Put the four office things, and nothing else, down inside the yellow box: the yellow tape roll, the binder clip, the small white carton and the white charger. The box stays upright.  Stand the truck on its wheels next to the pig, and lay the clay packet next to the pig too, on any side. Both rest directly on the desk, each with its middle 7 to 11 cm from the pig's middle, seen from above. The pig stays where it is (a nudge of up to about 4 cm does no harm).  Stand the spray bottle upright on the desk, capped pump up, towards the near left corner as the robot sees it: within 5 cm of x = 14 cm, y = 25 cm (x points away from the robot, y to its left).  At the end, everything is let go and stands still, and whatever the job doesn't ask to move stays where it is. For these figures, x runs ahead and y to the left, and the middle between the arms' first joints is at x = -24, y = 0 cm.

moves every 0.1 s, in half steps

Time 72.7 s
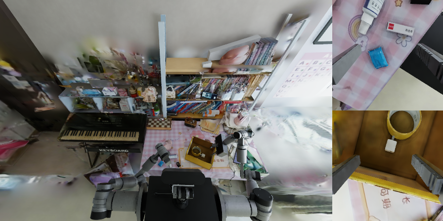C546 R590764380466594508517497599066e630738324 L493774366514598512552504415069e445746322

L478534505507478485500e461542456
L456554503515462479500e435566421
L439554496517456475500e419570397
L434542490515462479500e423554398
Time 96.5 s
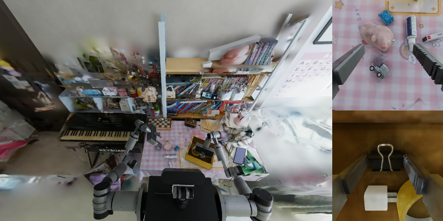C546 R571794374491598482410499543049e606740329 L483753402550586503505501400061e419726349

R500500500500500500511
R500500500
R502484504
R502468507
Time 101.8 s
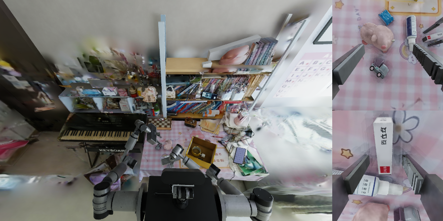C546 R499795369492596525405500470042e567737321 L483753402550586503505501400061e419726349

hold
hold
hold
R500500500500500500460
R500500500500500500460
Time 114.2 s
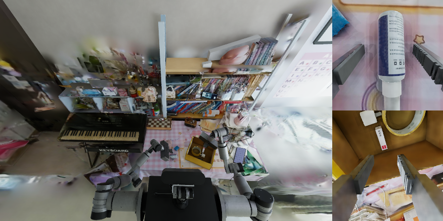C546 R581763395505596526425487565030e606735333 L509794384551586503505500400061e430747328

hold
hold
L500500500500500500460
L500500500500500500460
L500500500500500500463
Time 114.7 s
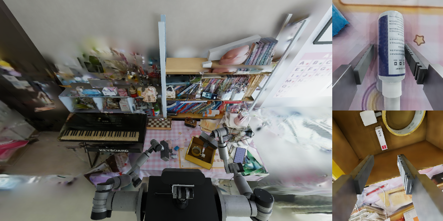C546 R581763395505596526425487565030e606735333 L509794384551586503505500400034e430747328

L500500500500500500476
L500500500500500500483
L500500500500500500483
L500500500500500500483
L500484500
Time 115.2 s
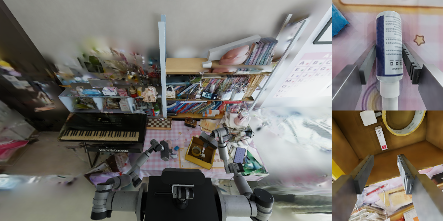C546 R581763395505596526425487565030e606735333 L509794384550586503505500400030e430746329

L500466500
L497442500503500515490
L496424502507500532490
L486410501511500534490
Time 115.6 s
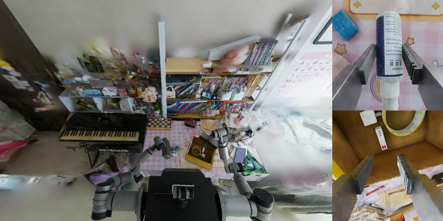C546 R581763395505596526425487565030e606735333 L507781383537593505505504400030e436739335

L471404497512498536490
L461406494512498536490
L457408493511500534490
L454418493509500536490
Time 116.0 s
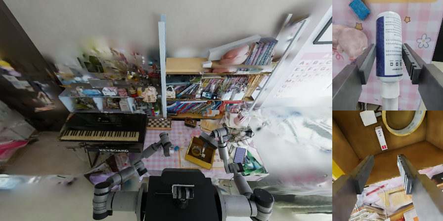C546 R581763395505596526425487565030e606735333 L499761381510599513503513401030e444727343

L455428495511498534490
L476462498508500519490
L497490500
hold
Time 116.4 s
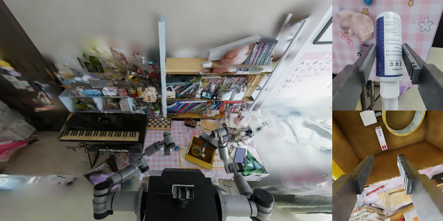C546 R581763395505596526425487565030e606735333 L495754381498598518501518402030e448721345

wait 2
L492510501499498504490e501502498
L475536503497496516490e505512491
L452568502496496530490e511524480
L429588496495498545490e514534470
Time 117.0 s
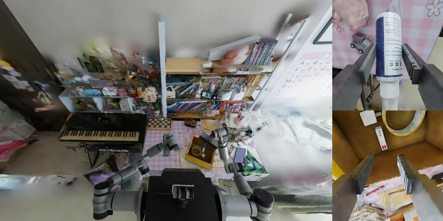C546 R581763395505596526425487565030e606735333 L486764382481597515501516401030e449724342

L409594488494500555490e518538463
L398586479495504560490e519542458
L396572472494508565490e520540454
L403552470494510567490e521534455
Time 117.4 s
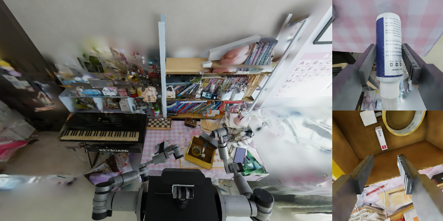C546 R581763395505596526425487565030e606735333 L464782378439578513490510401030e453732334

L416532470493514562490e520530457
L435514475494514552490e514528460
L454504480497512539490e511520470
L477500487498508522490e504512483
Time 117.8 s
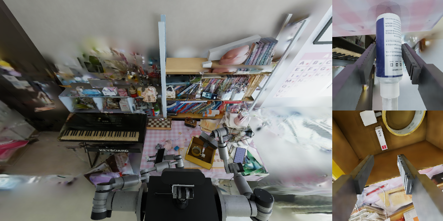C546 R581763395505596526425487565030e606735333 L451785373417553518479500402030e456737326

L493500496498502509490e505502494
hold
hold
hold
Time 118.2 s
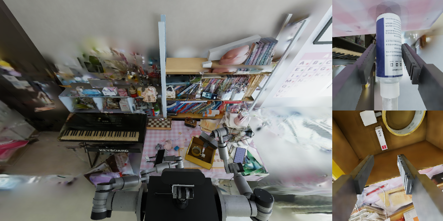C546 R581763395505596526425487565030e606735333 L451785372416551518478499402030e457738325

hold
L500502500
L500504500
L500504500
L500504500e508510481
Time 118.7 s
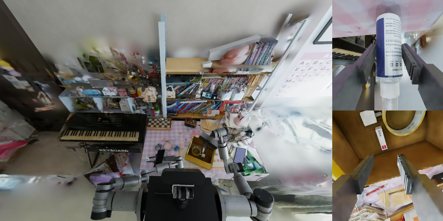C546 R581763395505596526425487565030e606735333 L451785373416551518478499402030e457738325

L500506500e511510478
L501506498
L500506497
L500504500
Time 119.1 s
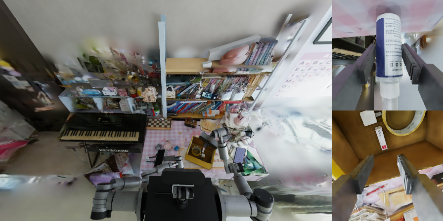C546 R581763395505596526425487565030e606735333 L451786373416551518478499402030e459739323

L500504500
L500506500e507504485
L500506500e507504485
L501506498
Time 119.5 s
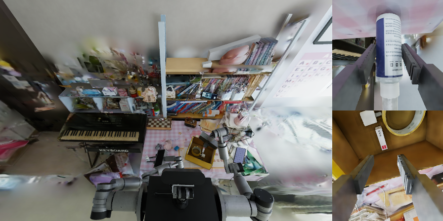C546 R581763395505596526425487565030e606735333 L451787373416551518478500402030e460739321

L501506498
L500506500
L500504500
L500504500
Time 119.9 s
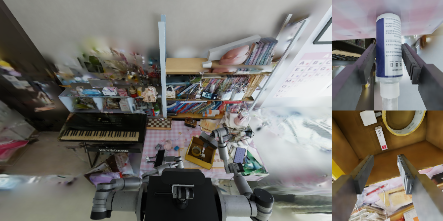C546 R581763395505596526425487565030e606735333 L451788373416551518478500402030e460739321

L500506500
L500506500
L500506500
L500500500
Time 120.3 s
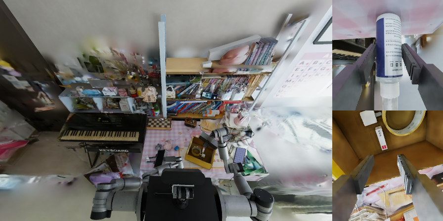C546 R581763395505596526425487565030e606735333 L451788373415550519478500402030e460738321

L500500500
hold
hold
hold
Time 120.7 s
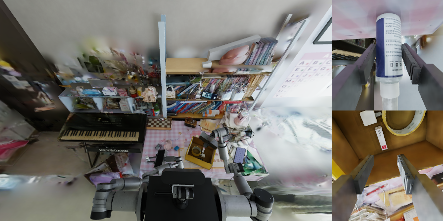C546 R581763395505596526425487565030e606735333 L451788373416550519478500402030e460739321

L500502500500500500540
L500500500500500500540
L500500500500500500540
L500500500500500500536
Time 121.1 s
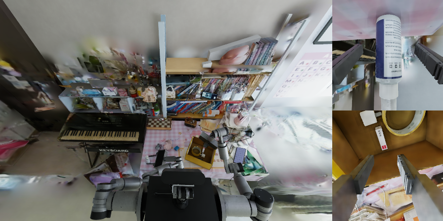C546 R581763395505596526425487565030e606735333 L451788373416551519478500402072e460738321

L511490496499500502522
L524482496500500500509
L543470494494510488500
L557460490489518476500
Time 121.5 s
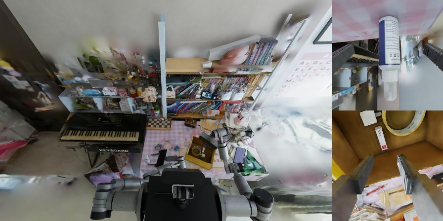C546 R581763395505596526425487565030e606735333 L458783372420557521473498404087e462738320

L560452502489520473500
L558444514489520473500e513490500
L543448533487520471500e506486512
L526456547487520471500
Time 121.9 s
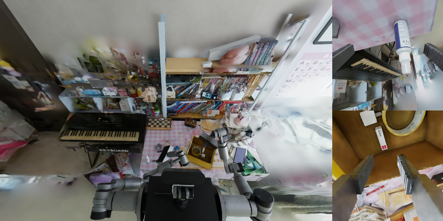C546 R581763395505596526425487565030e606735333 L469773376438574525457495410087e463737321

L512474530495510483500
L502492507
hold
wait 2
L503508515498504499500e496496507
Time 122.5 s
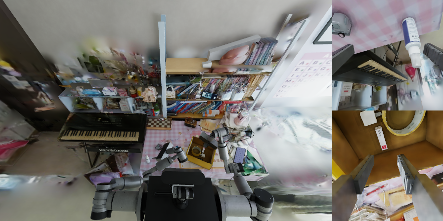C546 R581763395505596526425487565030e606735333 L470771379442577526454496411087e461735324

L507528552494512492500e486488527
L512546587487520484500e474478548
L516552606486522476500e466468560
L516546606489518473500e463462561
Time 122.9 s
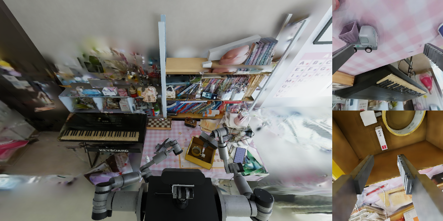C546 R581763395505596526425487565030e606735333 L473781397458587526441496419087e456731332

L516530591493512474500e471464551
L513512557495506481500e482476532
L504502521499502492500e493490512
hold
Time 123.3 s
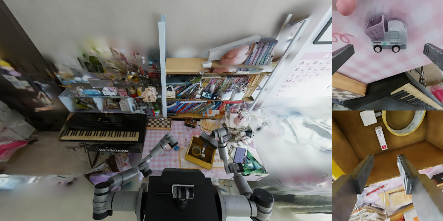C546 R581763395505596526425487565030e606735333 L475784408469592526438501422087e452727339

hold
hold
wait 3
L500508500
L499516502
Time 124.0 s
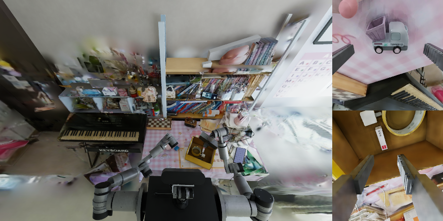C546 R581763395505596526425487565030e606735333 L475785408469592526438501422087e452727339

L499516502
L497508500
L497508500
L497512503
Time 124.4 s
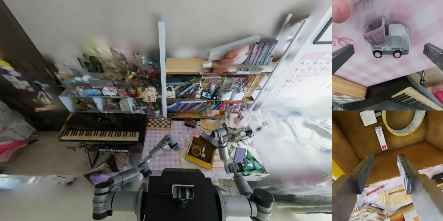C546 R581763395505596526425487565030e606735333 L475787408469592526437501422087e451728338

L497512503
L499510502
L497506500
L497506500
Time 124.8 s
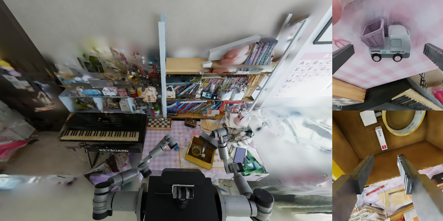C546 R581763395505596526425487565030e606735333 L474789408469592525438501422087e451728338

L499508502
L497506503e494494508
L496506502e494494508
L497506500
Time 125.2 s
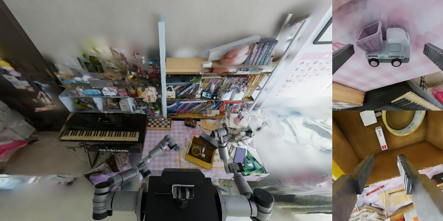C546 R581763395505596526425487565030e606735333 L473791408469592525438500422087e450729339

L499504502
L499504502
L499504502
L499504502
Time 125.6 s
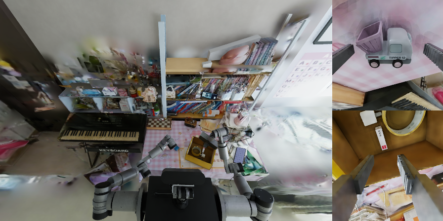C546 R581763395505596526425487565030e606735333 L473792408469592525437500422087e450729339

L499504502
L499504502
L499504502
L500506500
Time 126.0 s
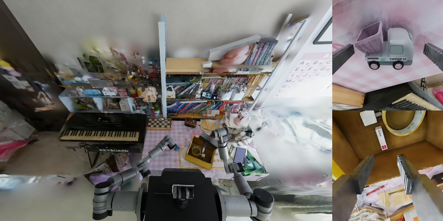C546 R581763395505596526425487565030e606735333 L473793409469592525437500422087e449729339

L498506499
L497504500
L499504502
hold
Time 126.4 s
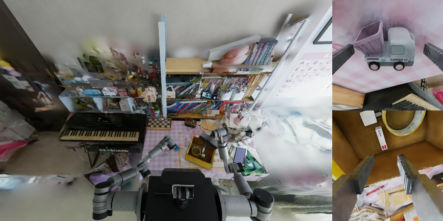C546 R581763395505596526425487565030e606735333 L473794409469592525437501422087e449729339

hold
hold
hold
L500500500500498500460
L500500500500498500460
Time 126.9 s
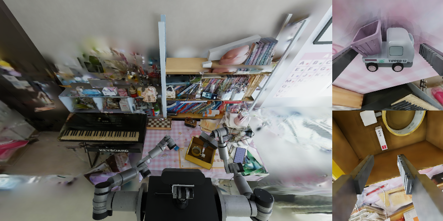C546 R581763395505596526425487565030e606735333 L472794409469592525438500421070e449729339

L500498500500500500462
L500500500500500500475
L500500500500500500481
L500500500500500500481
L498500499499500502481
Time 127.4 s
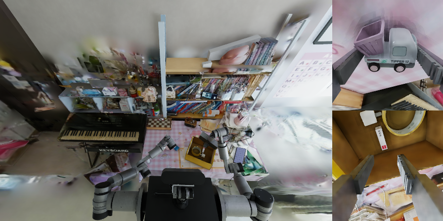C546 R581763395505596526425487565030e606735333 L472794409469592525438500421058e449729339

L500486500
L500472500
L502452501497494485490
L503436500494486469490
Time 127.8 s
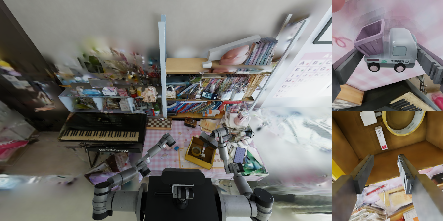C546 R581763395505596526425487565030e606735333 L473786409476595522441504419058e448728340

L497462500497492482490
L497494500
hold
hold
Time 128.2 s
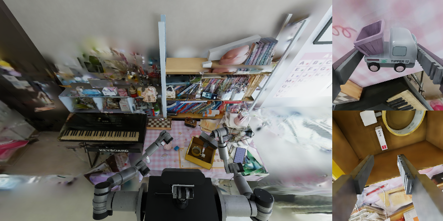C546 R581763395505596526425487565030e606735333 L473782409480596522443506418058e446728341

hold
L502502501497494487490
L504504501493488474490
L503506500493486468490
L502506501493486468490
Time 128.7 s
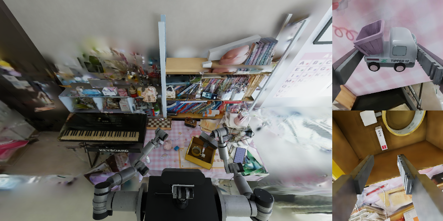C546 R581763395505596526425487565030e606735333 L473783410497599516452513413058e443730341

L502506501491486470490
L503506503493486468490
L503506503494486469490
L502506501494486469490
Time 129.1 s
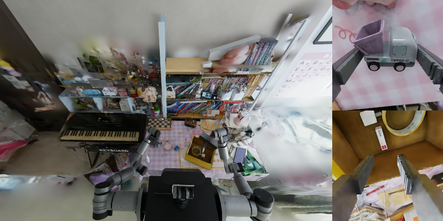C546 R581763395505596526425487565030e606735333 L474784410519597511465518408058e438733340

L503504500493486468490
L503506500493486468490
L503504503493488468490
L502504501493488468490
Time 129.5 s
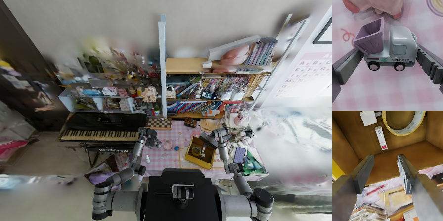C546 R581763395505596526425487565030e606735333 L475785410542590509479519404058e434736337

L502504501493486468490
L503506500491486470490
L503506500494486469490
L503504500494486469490
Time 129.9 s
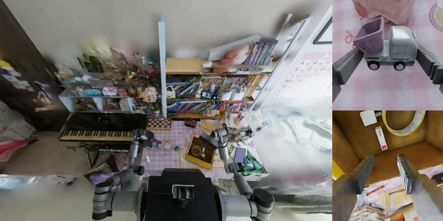C546 R581763395505596526425487565030e606735333 L475786410561578510494517402058e431740335

L502504501491486470490
L503504503493486468490
L502504501493486468490
L502504501493486468490
